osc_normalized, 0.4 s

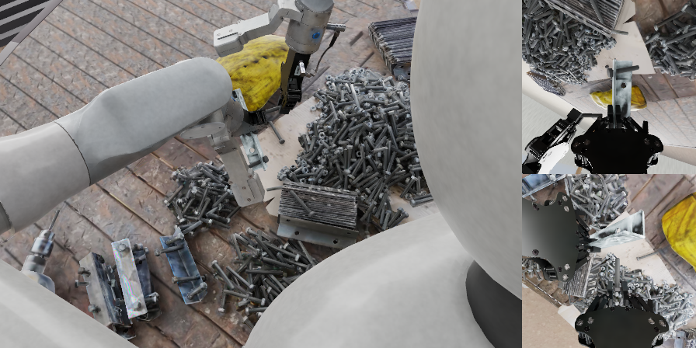R 495 -40 218, 1 18 -98, 97 -26 -4, 14. L 473 31 196, 38 -41 -83, 20 91 -35, 3. Camera -12 181 811, 52 -18 -83, -33 -94 0

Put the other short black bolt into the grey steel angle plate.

[0.009, 0.002, 0.010, 0.002, 0.003, 0.016, 1.00, 0.000, 0.000, 0.000, 0.000, 0.000, 0.000, 1.00]
